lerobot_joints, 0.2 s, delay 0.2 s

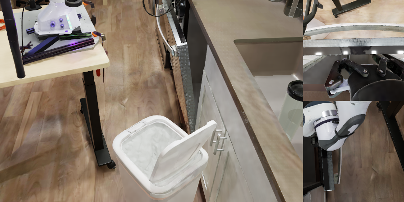R joints 2 42 -4 -108 0 147 14, 606 -27 -91, -6 -4 -100, 25 97 -6, 89. Camera -95 -1471 701, 26 70 -66, 94 -35 1
{"j1.pos": 1.8, "j2.pos": 41.8, "j3.pos": -4.3, "j4.pos": -108.4, "j5.pos": -0.1, "j6.pos": 147.1, "j7.pos": 14.3, "grip.pos": 100}

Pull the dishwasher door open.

{"j1.pos": 4.2, "j2.pos": 36.2, "j3.pos": -4.5, "j4.pos": -124.2, "j5.pos": -0.1, "j6.pos": 156.9, "j7.pos": 16.2, "grip.pos": 100}
